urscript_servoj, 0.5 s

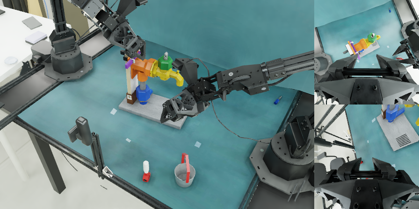R joints 29 -18 42 -16 25 63, -151 -131 171, -19 63 -75, 88 -23 -41, 39. L joints -25 15 -25 35 100 -89, -77 38 298, 52 -21 -83, -35 -94 1, 68. Camera -682 -439 796, 61 40 -69, 55 -84 0
servoj([0.5030, -0.3155, 0.7370, -0.2778, 0.4329, 1.1071]) # right
rq_move(109) # right
servoj([-0.4443, 0.2548, -0.4320, 0.6193, 1.7538, -1.5568]) # left
rq_move(1) # left

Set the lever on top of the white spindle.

servoj([0.6038, -0.1344, 0.4932, -0.1952, 0.7329, 1.2382]) # right
rq_move(111) # right
